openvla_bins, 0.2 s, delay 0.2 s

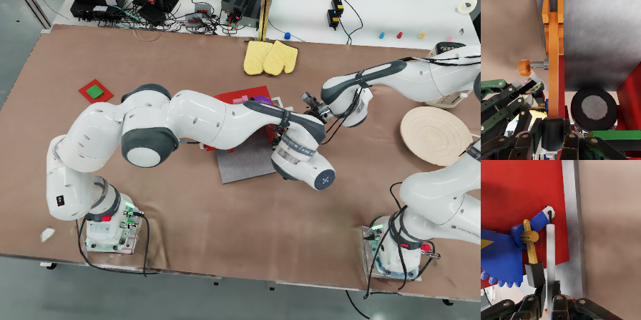R 185 -97 1194, -73 44 52, 65 22 73, 9. L 158 -95 1106, -21 -44 88, -97 21 -13, 26. Camera 1110, 1 -44 -90

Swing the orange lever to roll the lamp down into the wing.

128 128 128 128 127 129 0 128 128 128 128 128 128 1
